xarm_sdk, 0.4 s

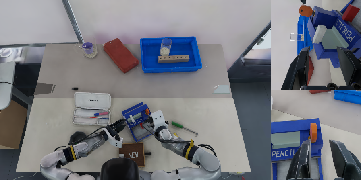R 305 -142 147, 82 26 -51, 31 -95 1, 24. L 277 -7 126, 53 -79 -30, -38 9 -92, 37. Camera 36 -45 1039, 42 -3 -91, -7 -100 0
right.set_servo_cartesian([304.6, -142.3, 146.6, 178.5, -59.6, 19.6])
right.set_gripper_position(249)
left.set_servo_cartesian([276.6, -6.7, 126.1, -107.9, -14.4, -141.5])
left.set_gripper_position(384)

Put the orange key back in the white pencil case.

right.set_servo_cartesian([302.7, -194.0, 154.8, 179.2, -62.7, 15.2])
right.set_gripper_position(251)
left.set_servo_cartesian([279.4, -18.9, 158.0, -121.3, -48.0, -126.9])
left.set_gripper_position(385)
